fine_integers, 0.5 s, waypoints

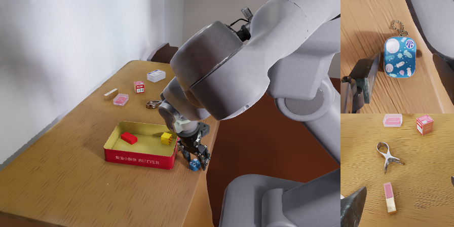R 290 -326 210, 76 24 -60, 27 -96 -4, 88. L 237 156 17, -13 -31 -94, -92 39 0, 57. Camera 121 877 643, 24 -83 -51, -96 -28 0
28978,-32625,20956,-26570,-3335,-13131,8820,23696,15570,1658,15656,-23703,2722,5674

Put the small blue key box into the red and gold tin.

28979,-32625,20956,-26570,-3335,-13131,8820,23779,15622,1550,15671,-23667,2723,1644
